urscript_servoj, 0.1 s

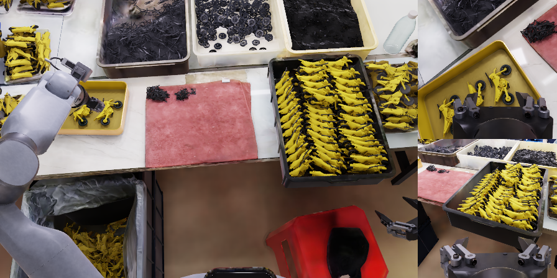R joints -132 50 108 122 50 -35 -55, 295 -447 207, 74 31 -59, 39 -92 0, 90. L joints 117 54 -47 -65 -101 29 20, 696 423 148, 46 2 -89, -48 -84 -27, 69. Camera 21 28 1145, 46 1 -89, -2 -100 -2
servoj([-2.2956, 0.8760, 1.8916, 2.1291, 0.8710, -0.6055, -0.9626]) # right
rq_move(0) # right
servoj([2.0444, 0.9417, -0.8128, -1.1423, -1.7672, 0.5054, 0.3501]) # left
rq_move(58) # left

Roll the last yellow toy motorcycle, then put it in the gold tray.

halt
